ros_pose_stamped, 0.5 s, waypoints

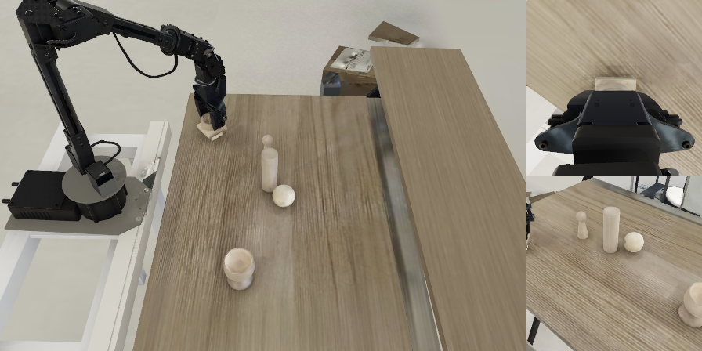R 180 192 46, 0 1 -100, 68 -74 -1, 40. Camera 319 -478 645, -3 65 -76, 100 4 0
pose: {position: {x: 0.1798, y: 0.1924, z: 0.0461}, orientation: {x: -0.932, y: -0.362, z: 0.000, w: 0.003}}
gripper: {position: 0.0396}

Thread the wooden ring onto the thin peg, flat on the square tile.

pose: {position: {x: 0.1800, y: 0.1926, z: 0.0435}, orientation: {x: -0.932, y: -0.362, z: -0.001, w: 0.003}}
gripper: {position: 0.0518}
